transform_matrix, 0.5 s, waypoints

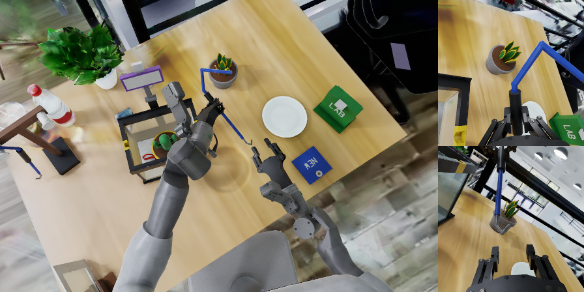R 441 -92 131, 95 30 3, 22 -77 59, 40. L 558 28 227, 75 -33 -57, 12 -79 60, 16. Camera 177 83 1025, 31 -6 -95, -18 -98 0
right matrix: -0.200 0.220 0.955 0.441 0.560 -0.774 0.296 -0.092 0.804 0.594 0.032 0.131; gripper: 0.040
left matrix: 0.651 0.117 0.750 0.558 0.521 -0.788 -0.329 0.028 0.552 0.605 -0.574 0.227; gripper: 0.016

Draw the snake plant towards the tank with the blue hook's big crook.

right matrix: -0.210 0.221 0.952 0.444 0.557 -0.773 0.302 -0.087 0.803 0.594 0.039 0.132
left matrix: 0.623 0.185 0.760 0.567 0.565 -0.779 -0.273 0.006 0.541 0.600 -0.589 0.205; gripper: 0.000
